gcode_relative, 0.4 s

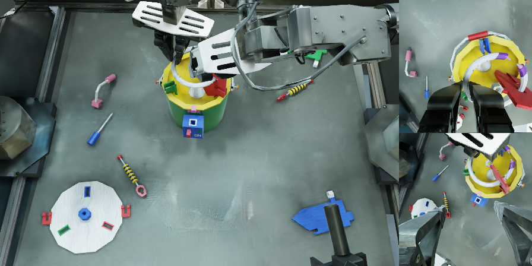R 7 -2 308, 35 49 -80, 44 -84 -32, 63. L 115 74 191, -1 0 -100, -30 -95 0, 9. Camera -374 3 836, 44 2 -90, 3 -100 -1

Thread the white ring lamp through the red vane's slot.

T1 G91 G1 X0.0 Y0.0 Z0.0 A0.0 B0.0 C0.0 S63.4
T2 G91 G1 X-9.7 Y1.7 Z0.6 A-0.2 B0.0 C11.7 S0.0
